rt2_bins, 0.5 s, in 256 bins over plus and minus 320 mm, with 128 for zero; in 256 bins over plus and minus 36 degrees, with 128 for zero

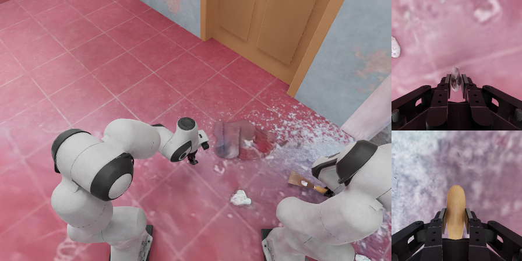R 235 -579 64, 0 0 -100, -91 42 0, 27. L 361 85 115, 1 -2 -100, -88 -47 0, 16. Camera -146 27 1191, 53 3 -85, 3 -100 -1

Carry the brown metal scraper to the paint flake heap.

0 147 151 128 131 127 136 254 134 102 128 128 127 89 254
